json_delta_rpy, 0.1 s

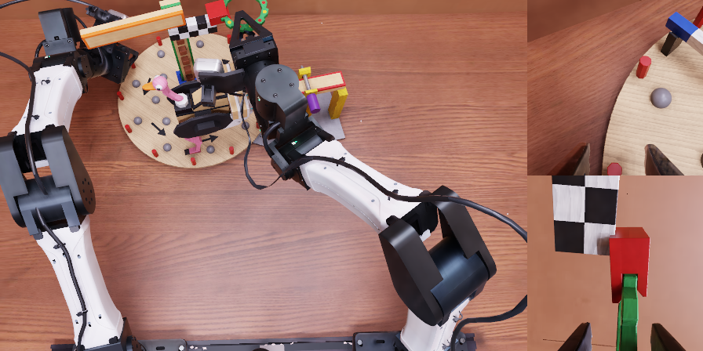R 510 36 290, 96 27 0, -3 9 100, 31. L 615 290 68, 63 -35 -69, -47 -88 2, 30. Camera 48 24 895, 32 -2 -95, -3 -100 1

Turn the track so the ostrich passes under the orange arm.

{"right": {"position": {"x": -2.4, "y": -0.7, "z": 1.7}, "rotation": {"roll": 0.1, "pitch": -0.1, "yaw": 0.2}, "grip": 0.55}, "left": {"position": {"x": 0.2, "y": 0.2, "z": -4.9}, "rotation": {"roll": 0.4, "pitch": 0.6, "yaw": 0.3}}}
